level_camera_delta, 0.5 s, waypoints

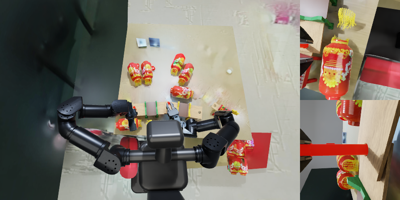R 148 1138 351, -28 28 92, -96 0 -29, 19. L -143 1086 234, 0 100 0, -98 0 -22, 25. Camera 1326, -1 95 32, 100 1 0

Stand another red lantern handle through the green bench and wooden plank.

R501528493502500501481 L500500500500500500501
